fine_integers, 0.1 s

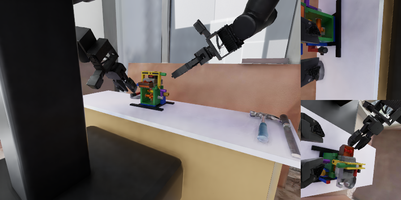R 264 -156 169, -19 80 -57, 97 23 0, 35. L 196 57 89, 68 3 -73, -5 100 0, 32. Camera -368 -459 231, 80 55 -25, 57 -82 0
26415,-15550,16926,-14097,-17934,-7395,3486,19633,5658,8901,-655,23865,195,3238

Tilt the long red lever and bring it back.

26416,-15526,16932,-14100,-17933,-7391,3570,20226,5696,8598,-652,23836,180,3334
